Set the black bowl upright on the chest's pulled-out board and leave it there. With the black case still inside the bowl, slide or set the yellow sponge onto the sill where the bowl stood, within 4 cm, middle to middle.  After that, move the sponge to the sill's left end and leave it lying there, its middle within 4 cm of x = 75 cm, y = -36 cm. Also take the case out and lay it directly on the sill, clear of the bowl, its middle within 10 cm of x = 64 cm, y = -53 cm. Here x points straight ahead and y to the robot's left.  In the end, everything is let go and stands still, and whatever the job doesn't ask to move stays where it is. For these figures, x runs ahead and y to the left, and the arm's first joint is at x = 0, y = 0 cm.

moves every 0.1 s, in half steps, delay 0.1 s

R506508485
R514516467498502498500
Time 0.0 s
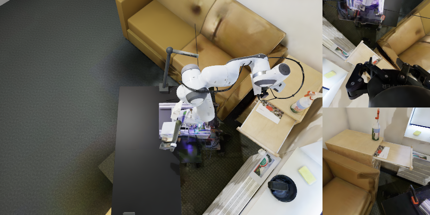C568 R666833412501599515493485599088e547758385

R528532433494502495495
R541546402491502493495
R553560371489502493490
R558570356489502493495
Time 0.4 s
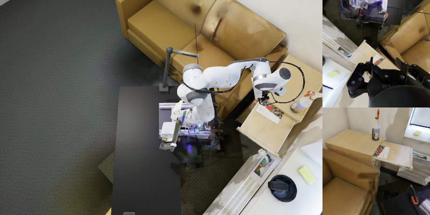C568 R670838402504599512496488599082e549757386

R563574346487502492492
R566576344487502490500
R566576344487500490492
R566576344487500492500
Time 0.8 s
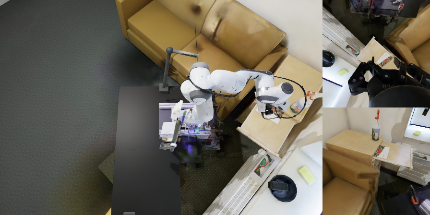C568 R679849379508599506498494600073e558755386

R566576344485500492492
R568574343485500492495
R572572343485500492493
R576570339485502492500
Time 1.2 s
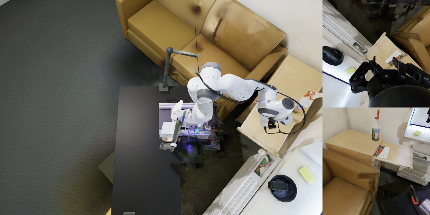C568 R686859360512599501500499600064e568754385

R579570336485502494493
R579570334483502494495
R579572334483500494492
R581572336485500494500
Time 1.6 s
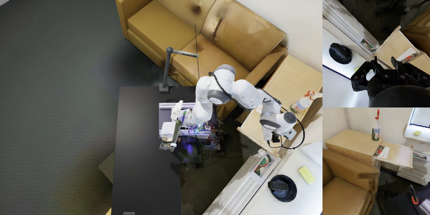C568 R694870338516599494503505600055e585754382

R582574338487502492493
R585574336487502492500
R585574334485502492492
R585576332485502492500
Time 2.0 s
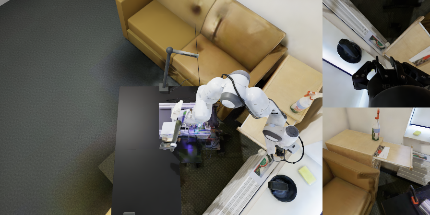C568 R704882313519597487506512599046e606761376

R582570342487502492494
R581566352487502492500
R571552383491500493500
R562540410493498493500
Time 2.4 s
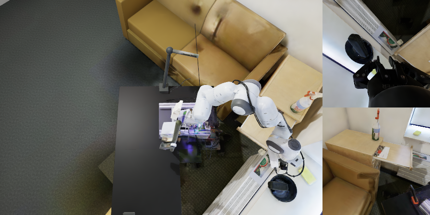C568 R710891294521596481508518598040e619769370

R551524437495498493500
R544514453497498494500
R536502470497498494500
R528498479499498494500
